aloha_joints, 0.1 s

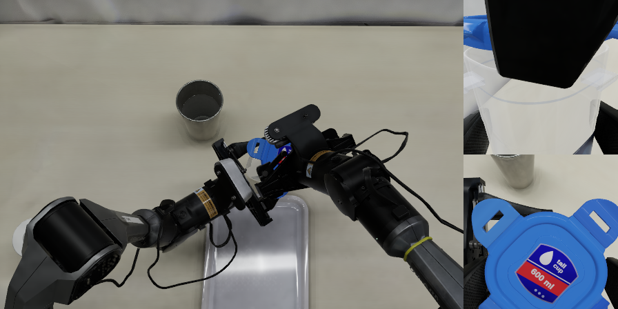R joints 30 85 -61 0 37 -1, 328 -99 208, 46 30 -84, 53 -85 -2, 88. L joints -43 123 -49 13 -67 13, 346 -82 141, 59 -80 -7, -78 -55 -31, 76. Camera 16 -19 994, 37 1 -93, 3 -100 0
[-0.742, 2.150, -0.862, 0.233, -1.168, 0.234, 0.77, 0.519, 1.480, -1.071, -0.003, 0.652, -0.012, 0.88]

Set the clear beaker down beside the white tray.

[-0.742, 2.150, -0.862, 0.233, -1.168, 0.234, 0.50, 0.525, 1.500, -1.069, -0.025, 0.633, 0.006, 0.60]
